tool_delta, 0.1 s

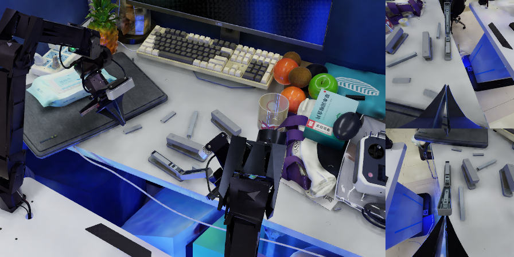R 43 953 842, -58 64 49, 65 1 76, 0. L -186 952 1039, 56 67 -49, -66 -1 -75, 0. Camera 1024, 0 69 73, 100 0 0

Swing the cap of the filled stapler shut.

R529501501499499501500 L500500500500500500500
